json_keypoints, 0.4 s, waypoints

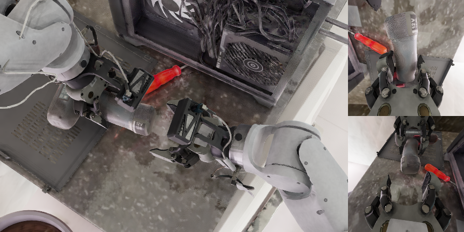R 430 117 84, 14 92 -36, 99 -15 0, 87. L 457 219 73, -12 -38 -92, -96 30 0, 57. Camera 184 48 861, 33 6 -94, 18 -98 0
{"right": {"points": [413.4, 6.4, 127.4, 377.1, 125.0, 84.4, 482.6, 109.2, 84.1]}, "left": {"points": [471.3, 264.3, 183.0, 420.2, 230.6, 72.8, 494.1, 207.8, 72.6]}}

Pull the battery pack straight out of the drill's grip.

{"right": {"points": [417.9, 45.4, 124.3, 380.0, 163.5, 81.4, 485.6, 149.3, 81.1]}, "left": {"points": [473.2, 302.7, 180.3, 440.7, 265.5, 69.5, 474.7, 253.7, 69.3]}}
